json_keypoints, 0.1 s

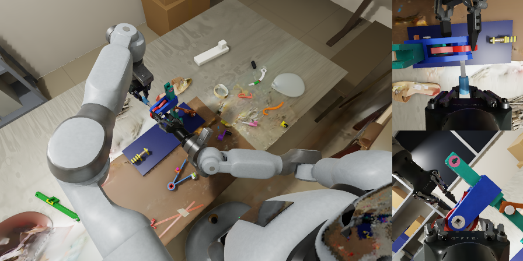R 581 20 243, 98 18 -5, 9 -66 -75, 70. L 662 41 254, 9 1 -100, -15 99 0, 20. Camera 138 129 960, 36 -24 -90, -55 -83 0
{"right": {"points": [462.9, -2.1, 248.7, 577.0, 49.1, 276.6, 584.7, -10.0, 209.5]}, "left": {"points": [651.6, 39.7, 373.4, 659.2, 60.7, 253.9, 665.1, 21.2, 254.0]}}

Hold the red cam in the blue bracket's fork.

{"right": {"points": [462.9, -2.0, 248.6, 578.8, 35.5, 261.2, 582.9, 3.6, 225.0]}, "left": {"points": [646.6, 39.5, 374.6, 655.9, 50.8, 255.0, 658.9, 31.0, 255.1]}}
